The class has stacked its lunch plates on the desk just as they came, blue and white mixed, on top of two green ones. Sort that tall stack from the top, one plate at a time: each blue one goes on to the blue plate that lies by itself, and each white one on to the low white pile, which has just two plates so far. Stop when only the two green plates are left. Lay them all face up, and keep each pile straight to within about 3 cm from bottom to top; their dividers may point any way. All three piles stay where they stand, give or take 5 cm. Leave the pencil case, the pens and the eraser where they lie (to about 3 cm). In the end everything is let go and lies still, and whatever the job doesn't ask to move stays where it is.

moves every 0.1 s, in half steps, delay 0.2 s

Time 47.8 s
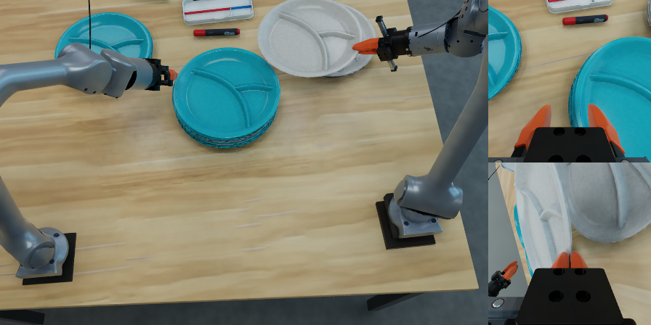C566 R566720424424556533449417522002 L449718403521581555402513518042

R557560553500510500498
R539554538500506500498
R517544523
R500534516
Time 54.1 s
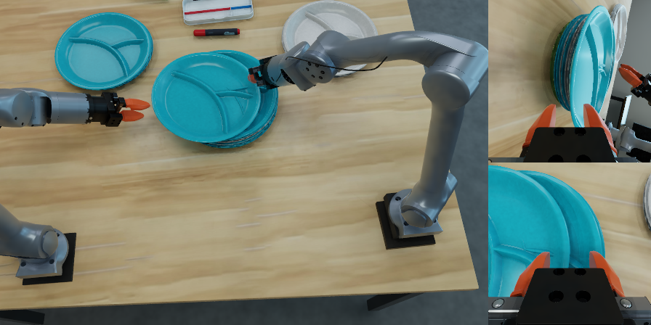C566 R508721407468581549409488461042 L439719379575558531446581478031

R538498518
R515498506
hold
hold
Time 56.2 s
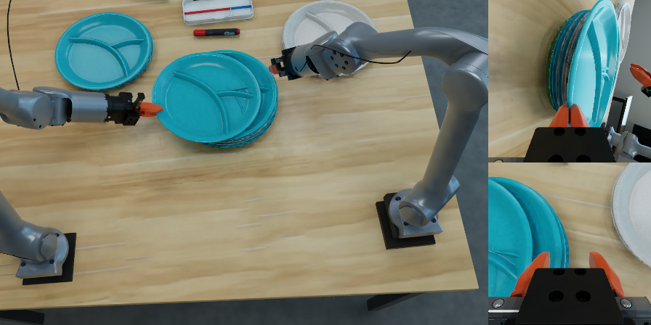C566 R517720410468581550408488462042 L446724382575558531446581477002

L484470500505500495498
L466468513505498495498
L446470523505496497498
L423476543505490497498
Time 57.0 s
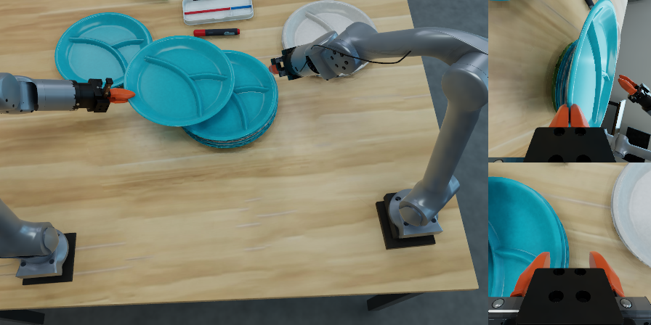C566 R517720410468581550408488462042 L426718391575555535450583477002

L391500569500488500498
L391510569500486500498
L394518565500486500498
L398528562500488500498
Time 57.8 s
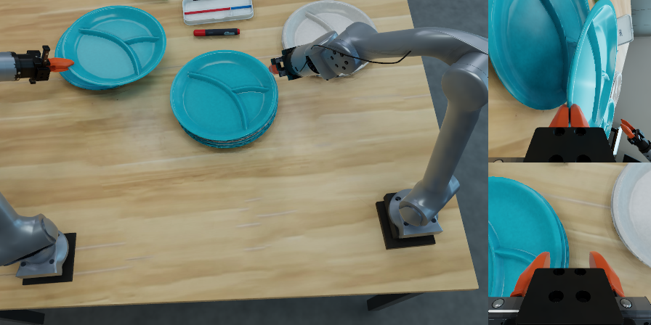C566 R517720410468581550408488462042 L384725418568556547454583469002

L455544530500494500498
L481536519
L496530514
L507520509
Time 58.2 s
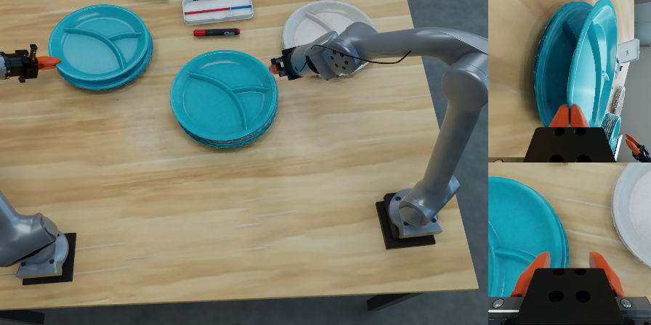C566 R517720410468581550408488462042 L374734425566556550455583467002

L513512508
L509502505
L507500505
L503498505
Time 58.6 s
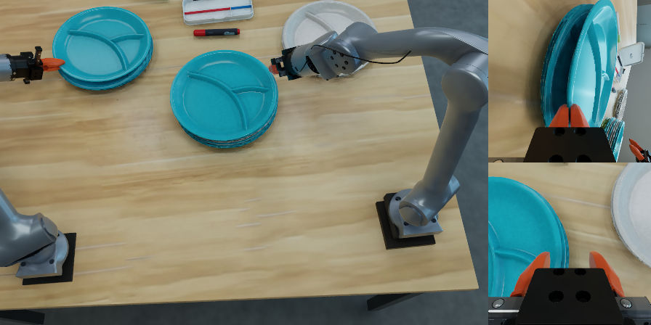C566 R517720410468581550408488462042 L376738426566556550455583466002

hold
hold
hold
R484508496 L500498500497500504514
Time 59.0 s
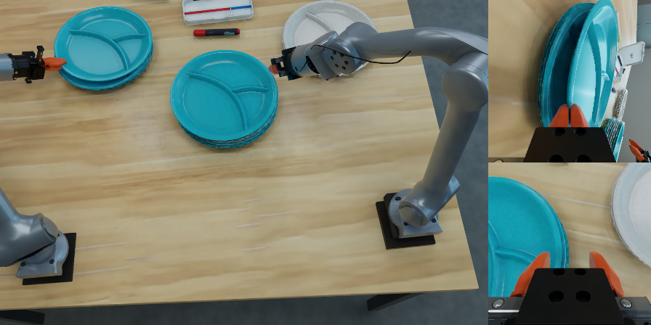C566 R517720410468581550408488462042 L376738427566556550455583466002

R471518490 L500498500495500507506
R469530487498498500500 L498494498492500513506
R475538488 L495492495487500518500
R485534492 L487484492485502522508
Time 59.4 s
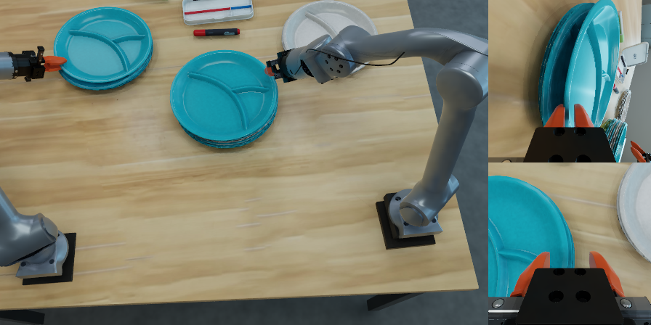C566 R513723409468581550408487462042 L376738426563561548451579463009

R491526493 L482480487485502522506
R489514494 L473472480490500517507
R487508494 L468468473494500511505
R479502493 L481466463497502506506
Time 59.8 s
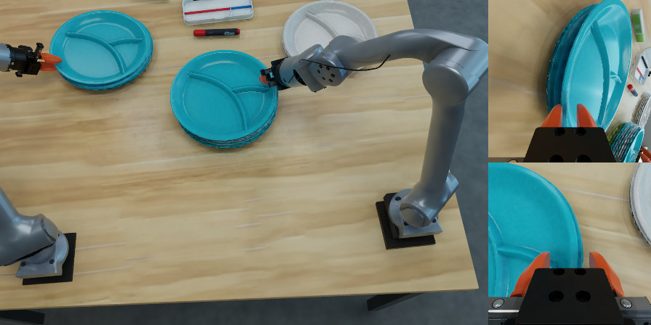C566 R510728408468581549408488462042 L373734423554574540440567456018

R475502492 L505466454500502500500
R471504488 L549470442503506494500
R469506487 L582474435505510493500
R468508485 L611478429505512491500
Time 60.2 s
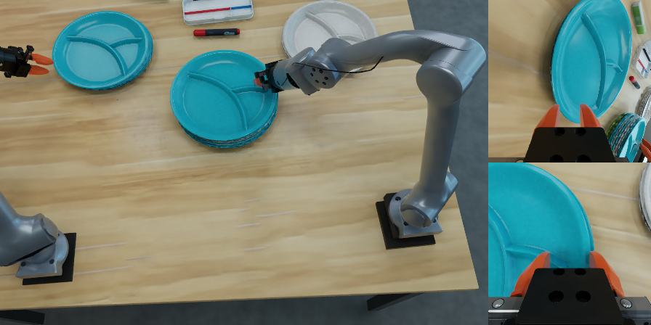C566 R506728407468581550408488462042 L375727414555574539439567458023

R470510486 L624478425505512491500
R471510488 L626478423505514491505
R471508488 L626478425506514489505
R475504488 L626480423506514489500
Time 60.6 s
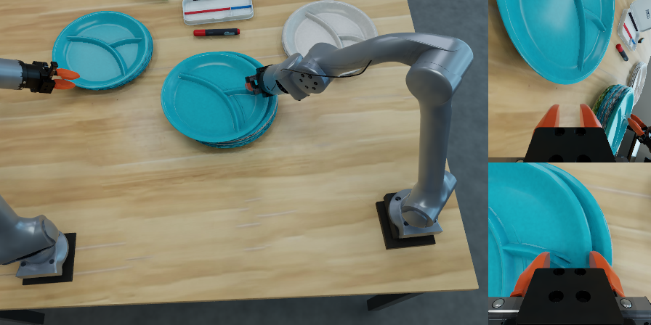C566 R501730404468581550408488462042 L399723400563568537441573466025

R479502491 L626480423505514491500
R492488497 L619484430505514493500
R502476500 L612490437505512493500
R517466510 L586502454503510494500
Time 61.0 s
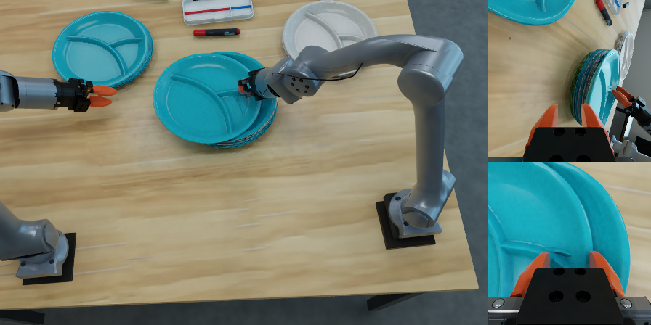C566 R498730403469581549408488462042 L425719385572561534445579474027

R530464516 L563512467503508496500
R553472524 L534516487
R566480530 L515516492
R564490530 L504510499
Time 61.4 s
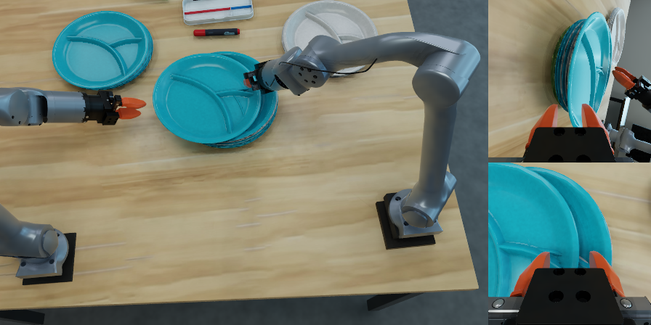C566 R504723405468581549409488461042 L438720379575557532447582479027

R553494526 L500506498
R528498514
R507498505
hold
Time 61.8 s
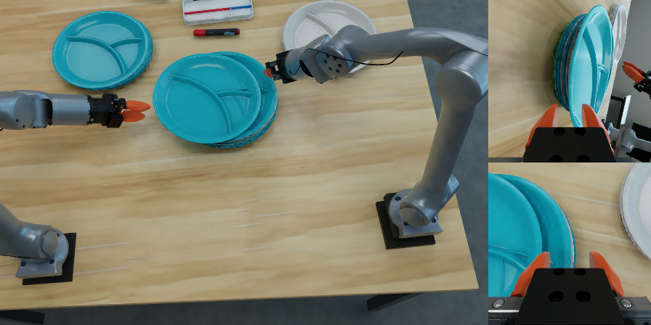C566 R515722410469581549408488462042 L439720379575557532447582479027

hold
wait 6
L513508508
L526514516498500502500
L531520513
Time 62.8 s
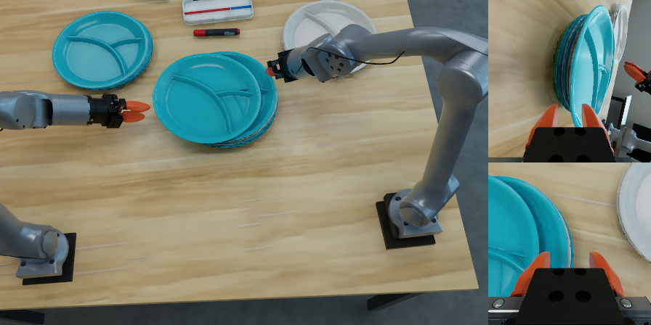C566 R514722410468581549409488462042 L440721380575558532446582478027

L532520515
L525518508500502500485
L520514505500502500485
L512508504500500500479
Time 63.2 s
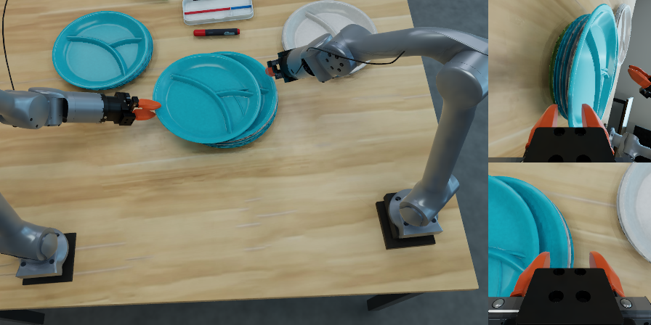C566 R514722410468581549409488462042 L445725382575559531446581478021

L506504501500500500486
hold
hold
hold
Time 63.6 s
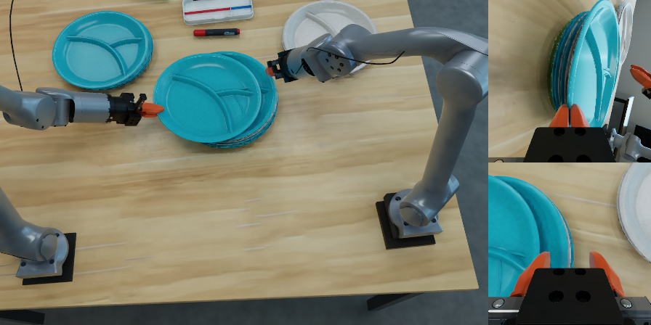C566 R514722410468581549409488462042 L447726383575559531445581478003

hold
L498496500
L496492499
L490480499501498496498
L486470500503498492498
L466466511503498494498
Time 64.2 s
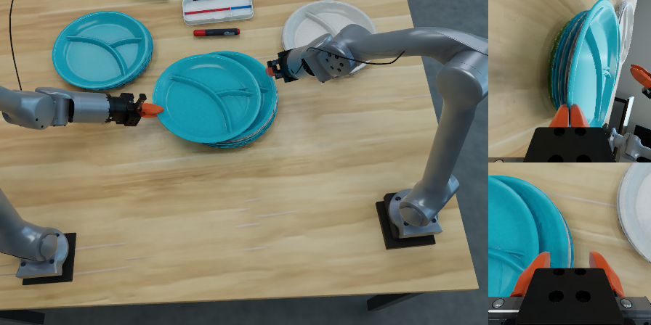C566 R514722410468581549409488462042 L446725382575558531446581477002

L446466523503496494498
L423468545505490495498
L407476557504488499498
L397480566502488500498
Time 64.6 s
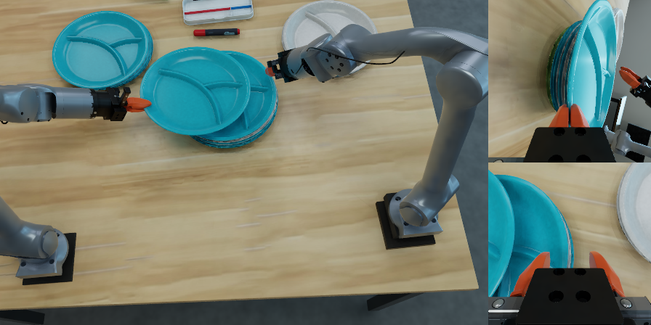C566 R514722410468581549409488462042 L436719385577555533450583477002

L393484569502488500498
L391490571502488500498
L391494569500488500498
L393504569500486500498
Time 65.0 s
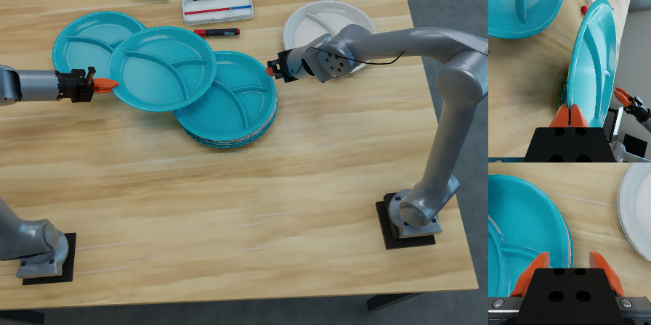C566 R514722410468581549409487462042 L415717398574556539451583474002

L393512567502486500498
L396526562502488500498
L396534564502490500498
L405538559500490498498
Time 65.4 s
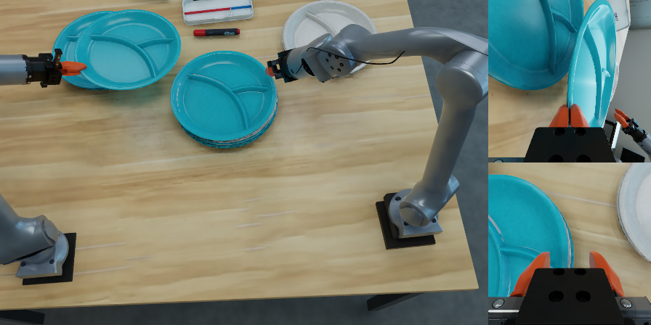C566 R514722410468581549409487462042 L394720412570556545453583470002

L411540556500490500498
L435542541500492500498
L455542532
L481536521
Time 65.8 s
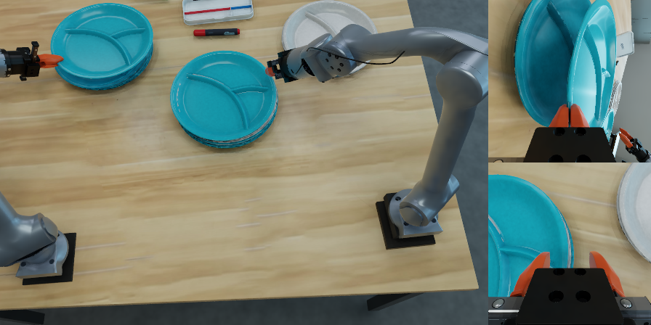C566 R514722410468581549409487462042 L377729422567556549455583466002

L498528514
L509516509
L513508510
L509502507
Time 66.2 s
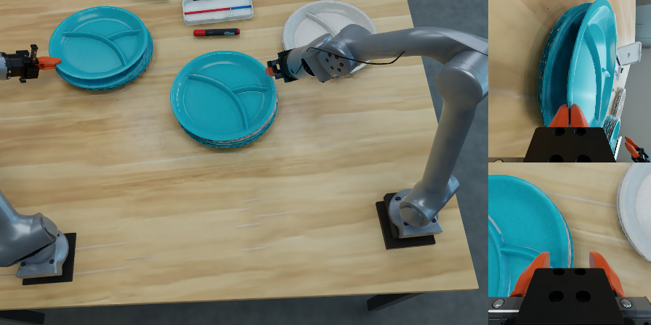C566 R514722410468581549409487462042 L375736425566556550456583466002

L507498505
L503498505
L502498502
hold
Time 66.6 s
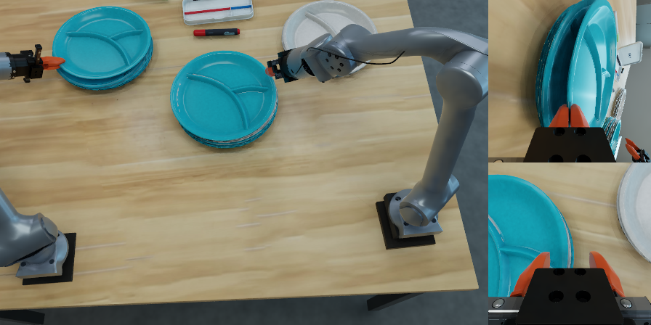C566 R514722410468581549409487462042 L376736426567556550456583466002

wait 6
R492508499500502498500 L500498500499500504514
R482518497 L500498500497500508506
R481532493 L498496498490500513506
R485540494 L495494495485500520500
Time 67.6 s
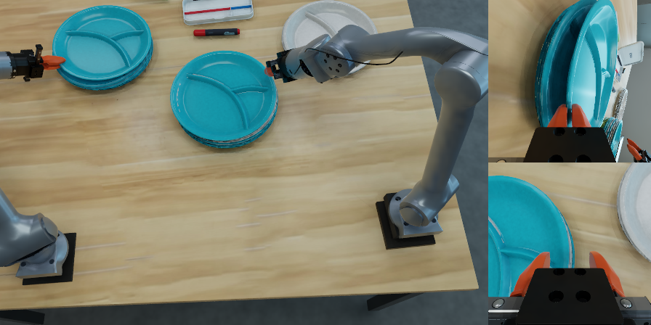C566 R513723410469581550408488463042 L376736426565558549453582466010

R491536493 L487486492487500522508
R495526493 L482480487487500522506
R493514495 L471472480490500517507
R491510495 L467466475492502511500
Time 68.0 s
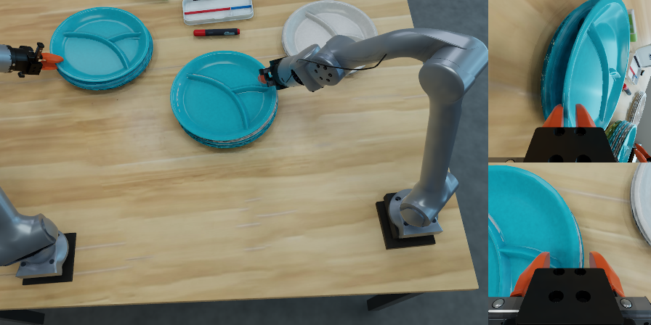C566 R510729409469581550408488462042 L373734424555572542442569457016

R485504492 L481468463497500506506
R481504491 L502470456500502500500
R475506488 L546474444503506494500
R473508488 L580478437505508493500
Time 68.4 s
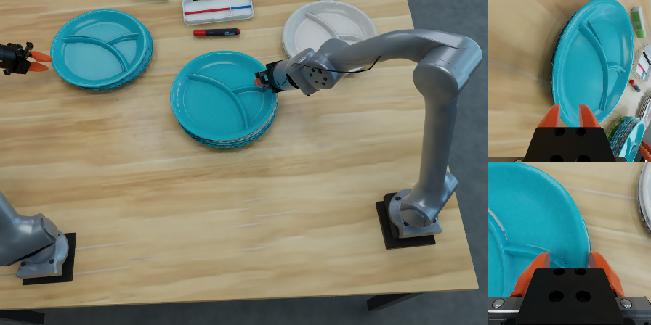C566 R507730408469581550408488463043 L371727417553575539438566457023

R472510486 L609482429505512491500
R474512486 L622484427506512489500
R476510486 L628486424503512490500
R477508489 L628484424505514491500
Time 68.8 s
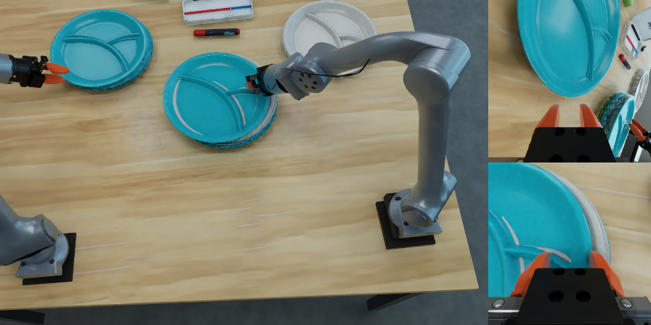C566 R501731405469581550408488463043 L392724404561569538441572464023

R481506491 L628484426506514489506
R485504492 L626486425505514491506
R494490497 L619492430505514493500
R504478501 L612496437505512493500
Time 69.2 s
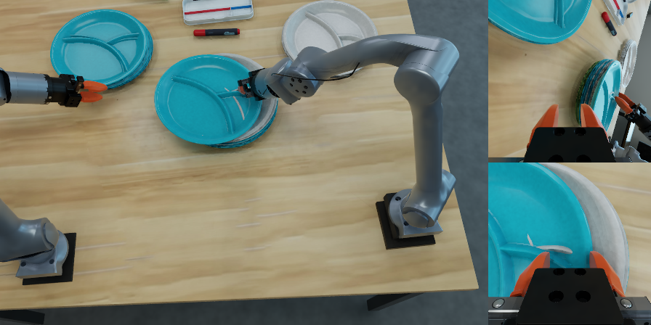C566 R497731403469581550408488463043 L418720389570563535444578472028

R521466509 L586506454503508494500
R536464517 L561514468501508496500
R557474526 L532516486
R570484530 L515516496
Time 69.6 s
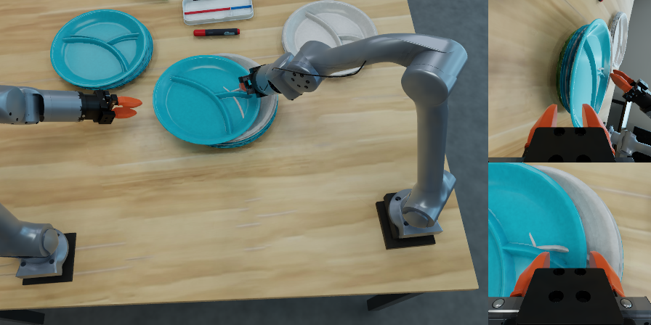C566 R501726405469581549408488462043 L437720380575558532446582479028

R567492528 L504510499
R555494524 L500506498
R533498513 L498504500
R513500506
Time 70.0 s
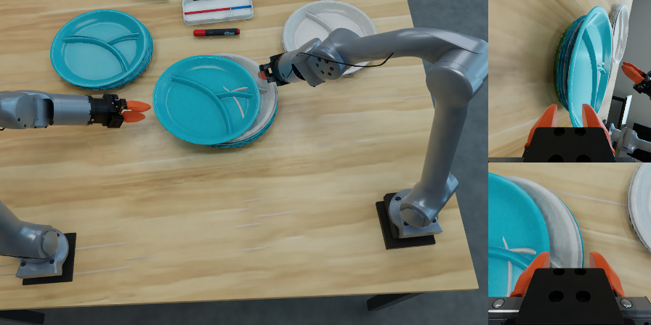C566 R512724410469581549408488462043 L439722379575558531446582479028

hold
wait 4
L510508503
L521514507
L529520506498500500495
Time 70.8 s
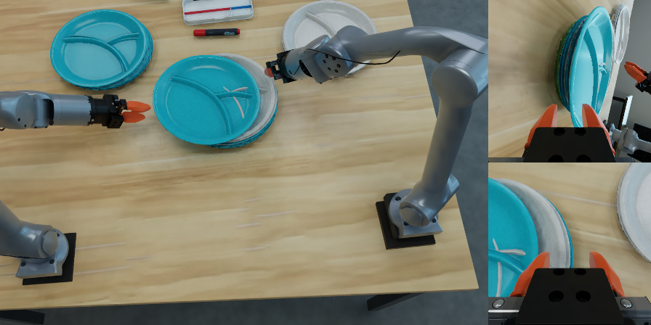C566 R514723410469581550408488462043 L439723380575558532446581478028

L531522509498500500495
L525520506500502500485
L520516503500502500488
L510510501498500500481
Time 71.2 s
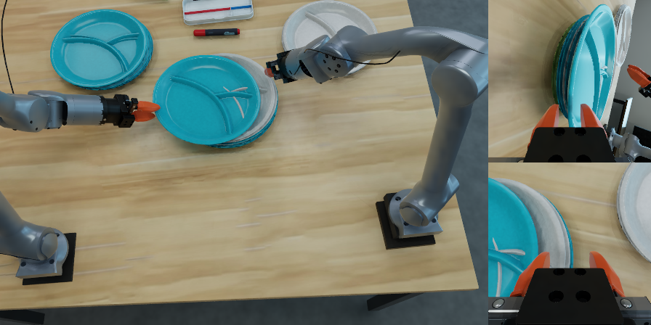C566 R514723410469581550408488462043 L445727382575558532446581478019

L506504501500500500487
hold
hold
hold
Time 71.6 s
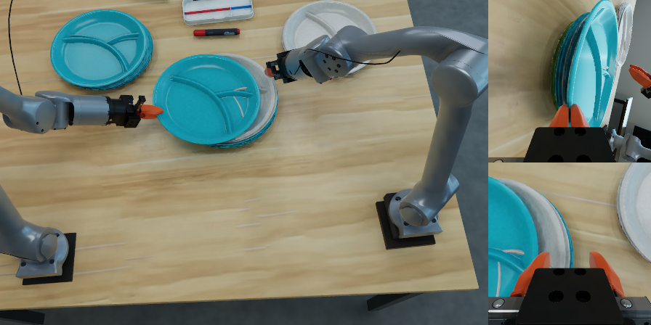C566 R514723410469581550408488462043 L446728383575558532446582478002

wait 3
L498496498
L498492500
L492480499500500498498
L486470500501498494498
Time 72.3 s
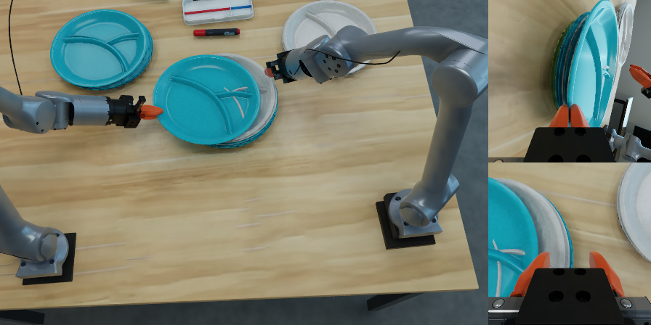C566 R514723410469581550408488462043 L446728382575558531446581477002

L465466515505496495498
L448468525505496497498
L425474546505492497498
L409482559504490499498
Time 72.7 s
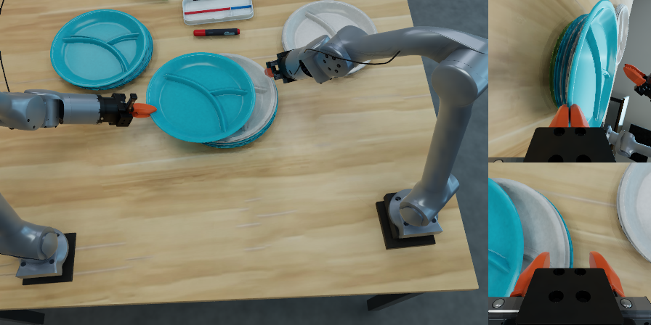C566 R514723410469581550408488462043 L440723383576556532449583477002

L397492568502486500498
L393494571500486498498
L391496569500488498498
L391498571502488500498
